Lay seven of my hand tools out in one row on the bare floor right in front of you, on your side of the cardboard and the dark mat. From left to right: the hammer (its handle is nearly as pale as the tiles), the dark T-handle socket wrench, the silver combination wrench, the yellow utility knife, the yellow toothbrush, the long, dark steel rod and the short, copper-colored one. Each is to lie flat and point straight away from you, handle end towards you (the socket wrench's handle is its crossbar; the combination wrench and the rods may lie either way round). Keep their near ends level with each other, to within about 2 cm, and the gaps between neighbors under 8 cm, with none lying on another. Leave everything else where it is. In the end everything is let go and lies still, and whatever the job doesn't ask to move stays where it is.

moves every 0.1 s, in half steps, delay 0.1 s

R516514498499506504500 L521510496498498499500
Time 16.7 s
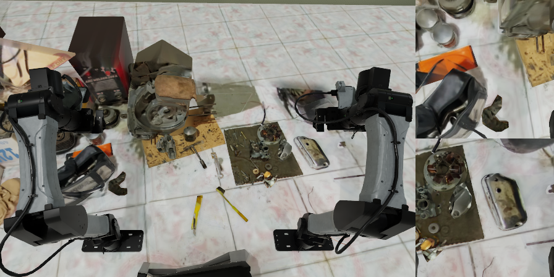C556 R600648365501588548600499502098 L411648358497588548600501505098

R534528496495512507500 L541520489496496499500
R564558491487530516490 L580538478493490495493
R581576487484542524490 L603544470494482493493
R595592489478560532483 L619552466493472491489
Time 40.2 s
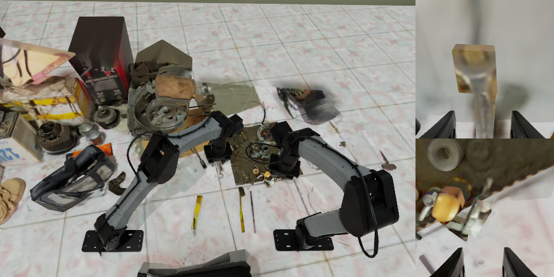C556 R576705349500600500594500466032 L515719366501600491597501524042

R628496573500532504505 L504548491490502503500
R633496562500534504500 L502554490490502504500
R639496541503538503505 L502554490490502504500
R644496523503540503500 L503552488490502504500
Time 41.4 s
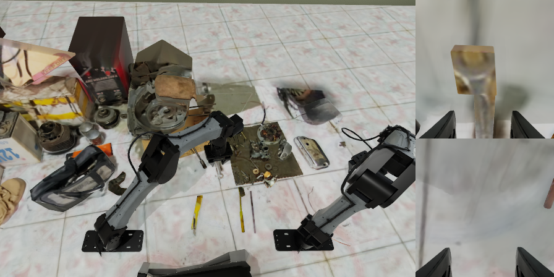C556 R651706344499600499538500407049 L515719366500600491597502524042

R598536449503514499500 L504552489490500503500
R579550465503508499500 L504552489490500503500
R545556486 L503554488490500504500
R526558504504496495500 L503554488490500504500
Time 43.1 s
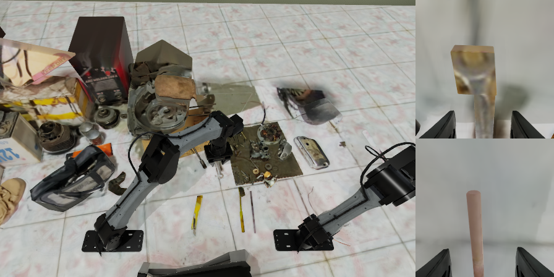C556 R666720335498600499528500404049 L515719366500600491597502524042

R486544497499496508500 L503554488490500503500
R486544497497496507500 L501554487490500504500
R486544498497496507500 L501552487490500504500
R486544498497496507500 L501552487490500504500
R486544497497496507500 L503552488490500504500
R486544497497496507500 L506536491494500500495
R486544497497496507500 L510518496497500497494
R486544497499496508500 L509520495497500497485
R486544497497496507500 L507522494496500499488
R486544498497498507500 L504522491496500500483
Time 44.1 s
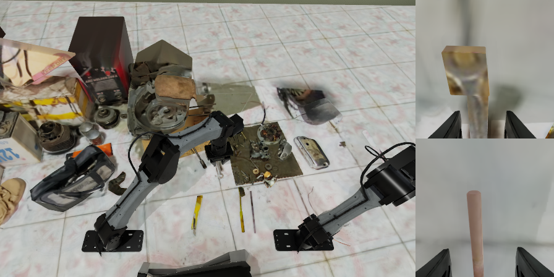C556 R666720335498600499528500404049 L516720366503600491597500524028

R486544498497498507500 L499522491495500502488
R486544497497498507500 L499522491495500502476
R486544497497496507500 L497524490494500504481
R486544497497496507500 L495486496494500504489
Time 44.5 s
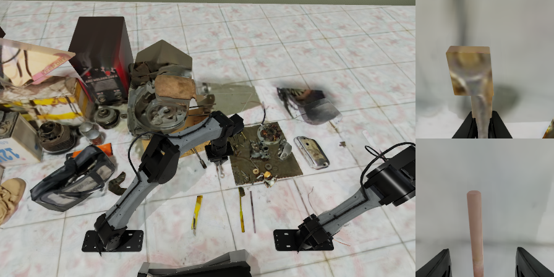C556 R666720335498600499528500404049 L516720366503600491597499524011

R486544497497498507500 L490448503494500504489
R486544497497498507500 L490420470494504504489
R486544498497498507500 L486418434491508505490
R486544497497498507500 L475450376487514512490
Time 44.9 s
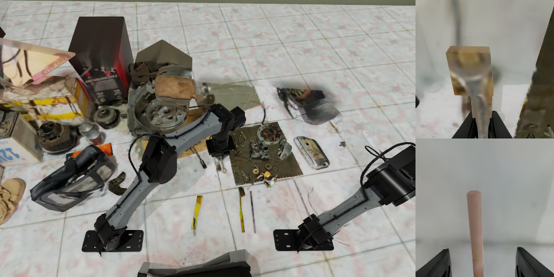C556 R666720335498600499528500404049 L516709365504600491597499523011

R486544497497498507500 L482460340490520509490
R486544498497496507500 L495474324496522500490
R486544497497498507500 L510486331503520493490
R486544497497498507500 L515514351505516487490
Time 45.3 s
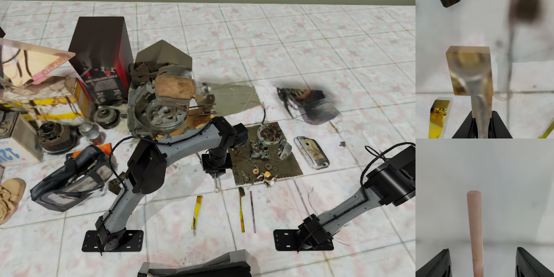C556 R666720335498600499528500404049 L511704337495599486599507509011

R486544497497498507500 L517534360505512487490
R486544497497498507500 L519560393503508486490
R486544497497498507500 L523576425503504488490
R486544497497496507500 L526572463501498487490
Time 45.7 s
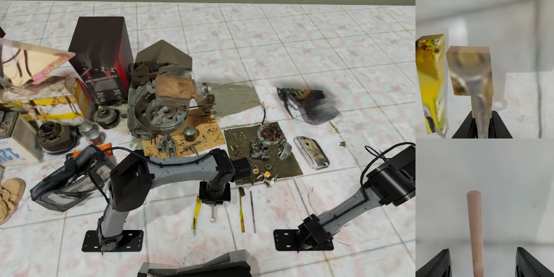C556 R666720335498600499528500404049 L510712315494599488600505498012

R486544497497496507500 L525560486501496487490
R486544497497498507500 L524548494500496489490
R486544497497498507500 L519546495499496493490
R486544497499498508500 L511546494498496499490
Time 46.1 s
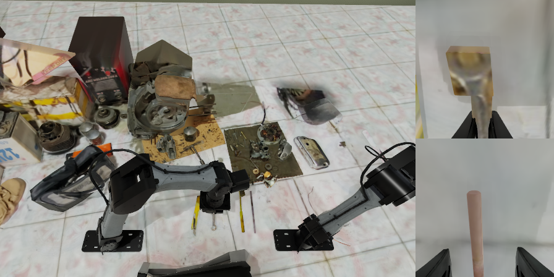C556 R666720335498600499528500404049 L512718315500600490600500499012

R486544497497498507500 L502548490496496505490
R486544498497498507500 L497544490495498507490
R486544498497498507500 L496536488495498507490
R486544497497498507500 L498528488495498507490
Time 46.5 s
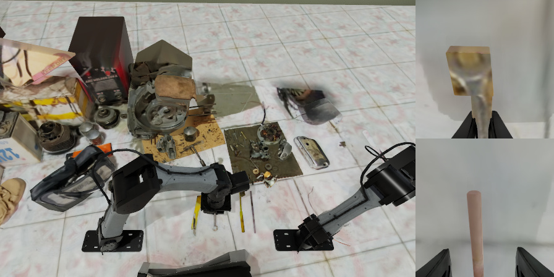C556 R666720335498600499528500404049 L512721315500600490600500500012

R486544497497496507500 L498526488495498507490
R486544497497496507500 L498526488496498505490
R486544497497498507500 L498526488496498505490
R486544497497498507500 L498526488496498505490
R486544497497498507500 L498526488496498505490
R486544497497498507500 L498526488496500505490
R486544497497498507500 L504508491496500500508
R486544497497498507500 L507492492498500495500
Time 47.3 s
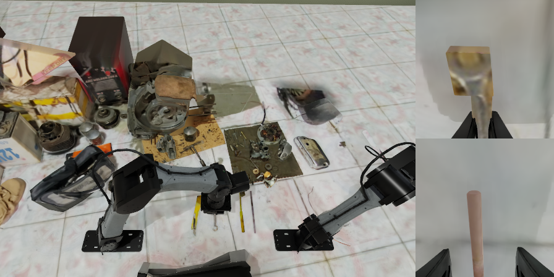C556 R666720335498600499528500404049 L512721315500600490600500500012

R486544497497498507500 L507488492498500495517
R486544497497496507500 L507486494500500496517
R486544497497496507500 L506460496500500496512
R486544497497498507500 L505432498
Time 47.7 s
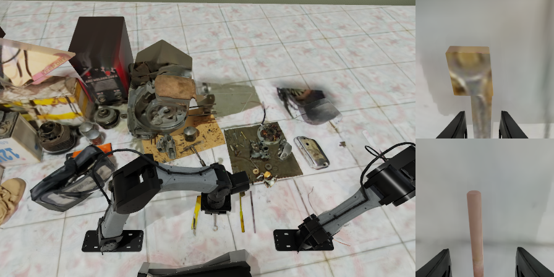C556 R666720335498600499528500404049 L512721315500600490600500500026

R486544497497498507500 L474404500504506495515
R486544497497498507500 L441386502509514495515
R486544497497498507500 L406434499511522500524
R486544497496498509500 L384492499514528508517
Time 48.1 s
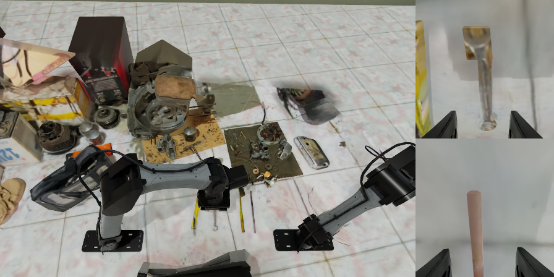C556 R666720335498600499528500404049 L508705314506600494600494495047

R486544497497498507500 L407554501512524513513
R486544497497498507500 L451580508510518508506
R486544497497498507500 L497566514510512497500
R486544497497496507500 L515554517509508493500
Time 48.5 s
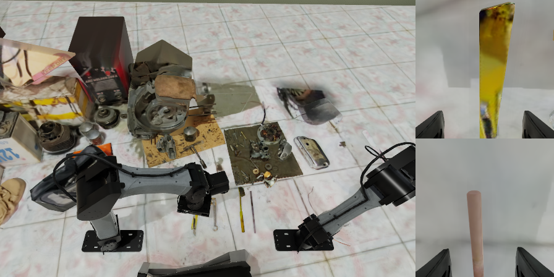C556 R666720335498600499528500404049 L494715313498600497599502486059

R486544497497496507500 L516546513507504494500
R486544497497498507500 L511544511
R486544498497498507500 L504538506501502503500
R486544497497498507500 L499534504
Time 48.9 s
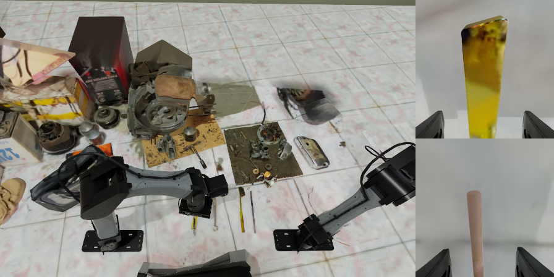C556 R666720335498600499528500404049 L496720314500600498599500486059

R486544497497498507500 L495534502499502508500
R486544497497498507500 L489534500498502510500
R486544497497496507500 L487532499498502510500
R486544497497496507500 L487532499498502510500
R486544497497498507500 L487532499498502510500
R486544497497498507500 L487532499498502510500
R486544498497498507500 L487532499498502510500
R486544497499498508500 L487532499498502510500
R486544497499498508500 L487532499498502510500
R486544498497498507500 L487532499498502510500
R486544498497496507500 L487532499498502510500
R486544498497498507500 L493520501500502504492
R486544497497498507500 L497506503502502501492
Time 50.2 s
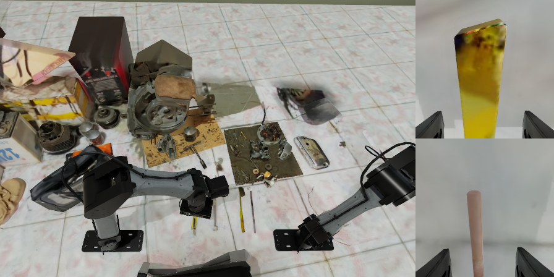C556 R666720335498600499528500404049 L496721314499600498599500486058

R486544497497498507500 L499508504502502501480
R486544497497498507500 L497508503502502501484
R486544497497496507500 L497510503502502501477
R486544497497498507500 L497510501502502501484
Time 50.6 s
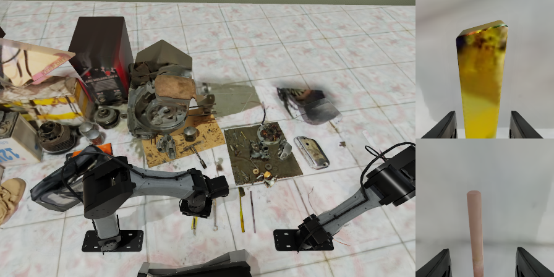C556 R666720335498600499528500404049 L496721314499600499599500486033

R486544497497498507500 L497510501501502503467
R486544498497498507500 L497510501499502502474
R486544498497498507500 L500478500498502506482
R486544497497496507500 L503446499496504509482
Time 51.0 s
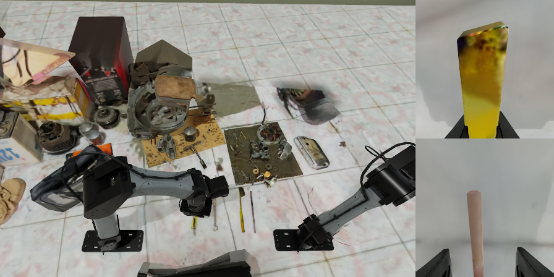C556 R666720335498600499528500404049 L496721314499600499599501486018

R486544497497498507500 L513426499497536507482
R486544497497498507500 L515420500496568505490
R486544498497498507500 L512440496495598507490
R486544497497498507500 L516454491495614507490
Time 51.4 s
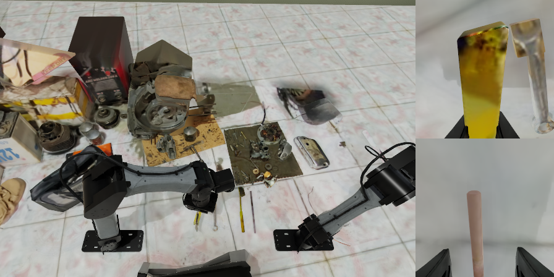C556 R666720335498600499528500404049 L500709316500600499593500464018

R486544497497496507500 L525470491495622507490
R486544498497496507500 L532484491496626505490
R486544498497498507500 L533494494496628505490
R486544497497498507500 L535496494497630503490
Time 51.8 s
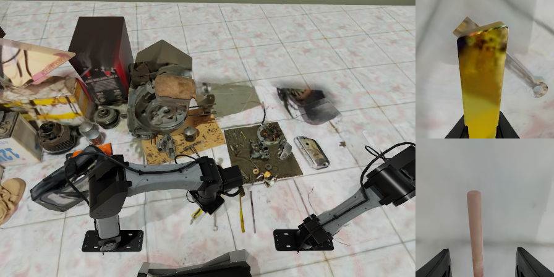C556 R666720335498600499528500404049 L505705315499600499559500419018

R486544497497498507500 L538498496497630501490
R486544497497496507500 L541498495497632501490
R486544497497498507500 L542502497497632501490
R486544498497498507500 L544504498498632499490
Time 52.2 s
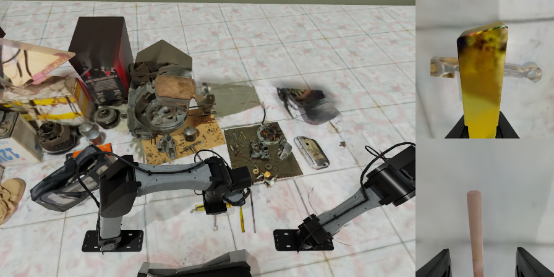C556 R666720335498600499528500404049 L511704314498600499501499400018

R486544498497498507500 L542510497498630499490
R486544497497498507500 L543512496498630499490
R486544497497498507500 L545518496498632499490
R486544497497496507500 L545522494498632499490
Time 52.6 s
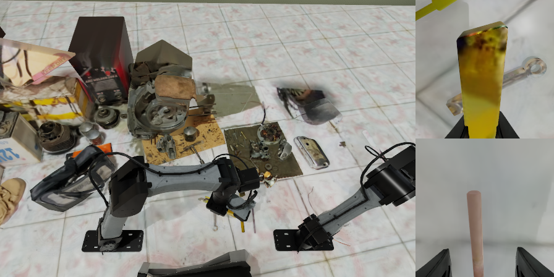C556 R666720335498600499528500404049 L517706315499600500444499417018

R486544497497496507500 L540534497498630499490
R486544498497498507500 L538540496498628499490
R486544498497498507500 L534548496499618497490
R486544497497498507500 L531548497498608495490
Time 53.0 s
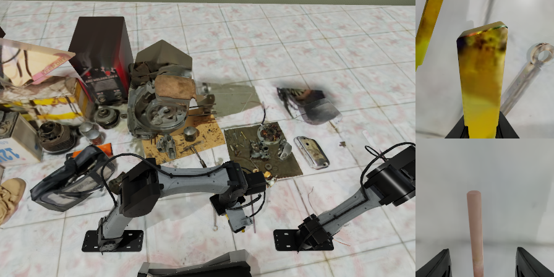C556 R666720335498600499528500404049 L520711315497600500407497463018

R486544497497498507500 L525550497498580495490
R486544497497496507500 L515556495499554497490
R486544498497496507500 L507558492498532499490
R486544497497498507500 L505556493497520501490
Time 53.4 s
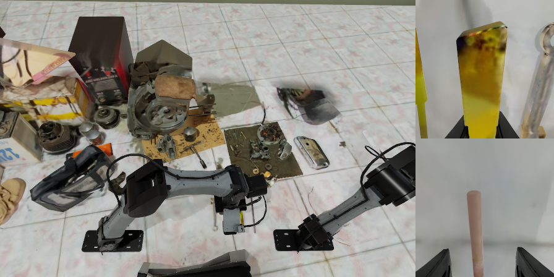C556 R666720335498600499528500404049 L522717316499600501400500493018

R486544497497498507500 L505548493497512503490
R486544497497498507500 L503546493496508505490
R486544497497498507500 L499538491496506505490
R486544497497498507500 L499532491496504505490
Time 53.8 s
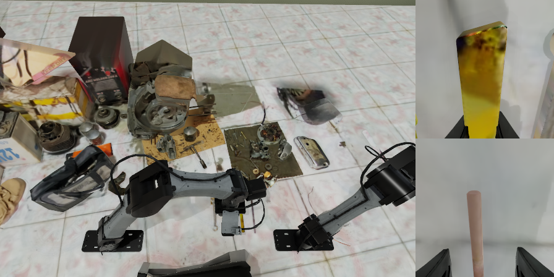C556 R666720335498600499528500404049 L523720316499600502400499497018

R486544497497498507500 L497532490496504505490
R486544497497498507500 L497532490495504507490
R486544497497498507500 L497532490494504504490
R486544498497496507500 L497532490494504504490
R486544497497496507500 L497532490494504504490
R486544497497498507500 L497532490493504506490
R486544497497498507500 L496532490493504506490
R486544498497498507500 L497532490493504506490
R486544497497498507500 L499532491494504504490
R491528501501498503493 L503516493496504500507
R497510503503496497493 L507500492495504496500
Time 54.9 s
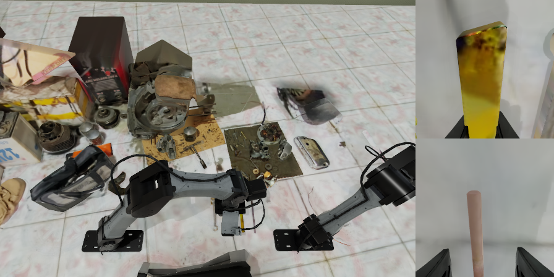C556 R666721335498600500528500404047 L523721316499600502400499497018

R497510501503496499482 L507498492495504496517
R499512497499498497486 L507496492495504496516
R497512497499498497478 L505472493495502496512
R495512496498498499485 L505448493
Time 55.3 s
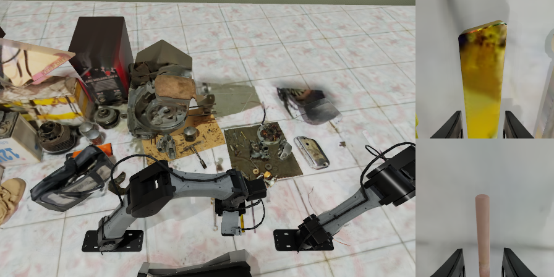C556 R666721336498600502528502404023 L523721316499600502400499498032

R496514494496498499477 L493420517499498497500
R495514491496498500485 L484394541503492499500
R497480492493498506493 L456406582510480502500
R499446491492498510493 L433430618516468509500
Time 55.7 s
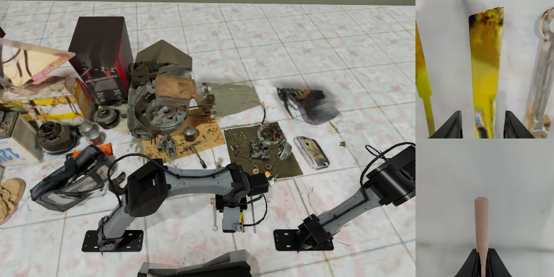C556 R666721336498600501528502404008 L523710321501600504400501494032

R467420508493490508493 L416458639521460513500
R429410526496482505493 L417474643524456514500
R372430539497470507493 L424476640529454509500
R342442555500464504493 L431476638531456508500
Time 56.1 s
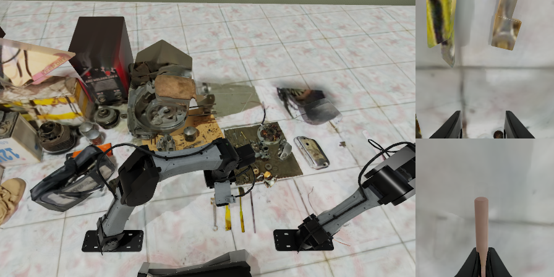C556 R661710340497600498535499406008 L509706344491599514404496471032

R331466557500460504493 L441480625528462505500
R336482555502460505493 L453484612525470503500
R342492549503458503493 L466494585516480502500
R342494544506456502493 L478500565511488500500
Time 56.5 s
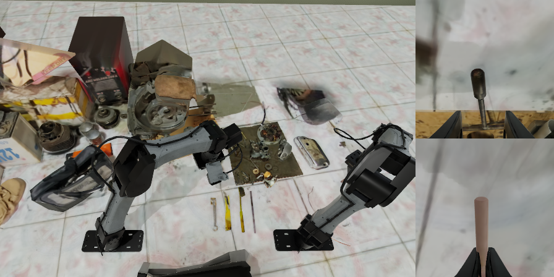C556 R634706350496600496559499419008 L500703361486596525411498454032

R338492528508454501493 L493506540506494500500
R339492515510454502493 L502508522
R341492488510452502493 L507508514
R345494468508452501493 L509506510
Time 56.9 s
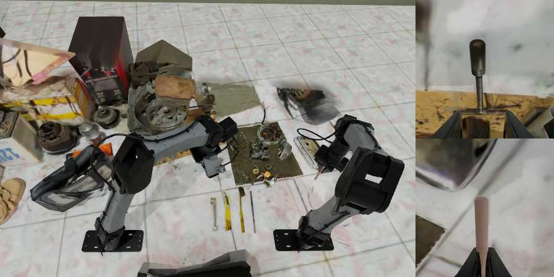C556 R608705353498600495580499440008 L498703365484595526413499451032

R352496439508452501493 L509506510
R362496419507454503493 L507506509
R375498398505456504493 L508508507
R385500383503458503493 L508508507
